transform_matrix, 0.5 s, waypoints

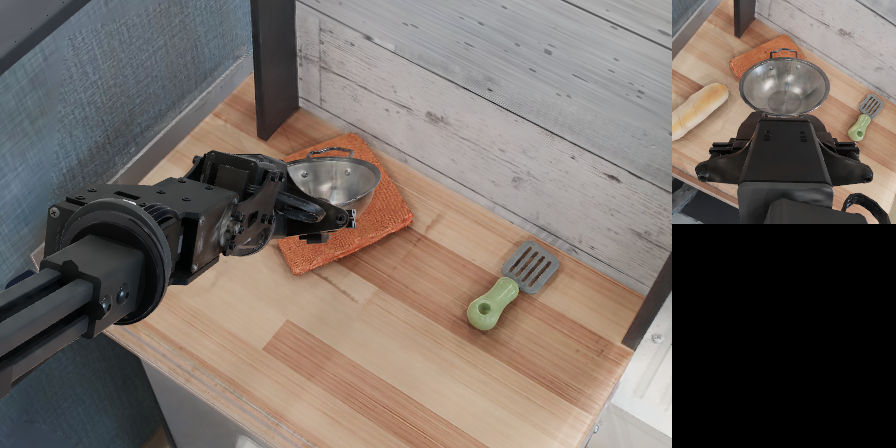R 280 76 116, 56 12 -82, 49 -85 20, 37. Camera 25 -153 627, 44 33 -83, 60 -80 0
matrix: 0.674 0.487 0.556 0.280 0.514 -0.849 0.122 0.076 0.531 0.203 -0.822 0.116; gripper: 0.037

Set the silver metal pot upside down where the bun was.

matrix: 0.675 0.681 0.284 0.278 0.737 -0.641 -0.214 0.034 0.036 0.354 -0.935 0.154; gripper: 0.000
